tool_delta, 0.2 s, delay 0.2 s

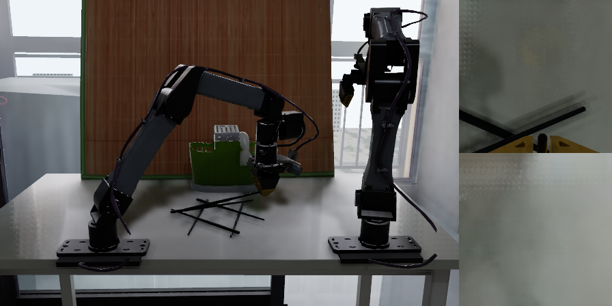R 371 187 1228, -3 90 44, 100 2 2, 93. L 91 408 1137, -2 100 3, 35 4 -94, 5. Camera 483, 0 26 97, 100 0 0

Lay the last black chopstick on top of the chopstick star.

R500500500 L491511535495492498495
